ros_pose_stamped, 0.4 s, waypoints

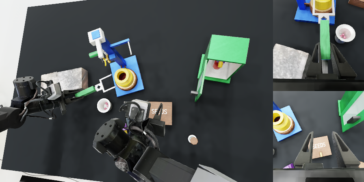R 354 -113 177, 78 -20 -59, -20 -98 7, 36. L 396 182 87, 33 -75 -57, -92 -40 -1, 18. Camera 302 -190 703, 17 24 -96, 5 -97 -23
right_pose: {position: {x: 0.3541, y: -0.1129, z: 0.1767}, orientation: {x: 0.888, y: -0.071, z: 0.448, w: 0.078}}
right_gripper: {position: 0.0358}
left_pose: {position: {x: 0.3964, y: 0.1819, z: 0.0867}, orientation: {x: 0.739, y: -0.487, z: 0.390, w: 0.253}}
left_gripper: {position: 0.0179}

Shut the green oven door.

right_pose: {position: {x: 0.4082, y: -0.1719, z: 0.1670}, orientation: {x: 0.862, y: -0.268, z: 0.408, w: 0.134}}
right_gripper: {position: 0.0375}
left_pose: {position: {x: 0.3979, y: 0.1762, z: 0.0858}, orientation: {x: 0.740, y: -0.486, z: 0.390, w: 0.254}}
left_gripper: {position: 0.0000}
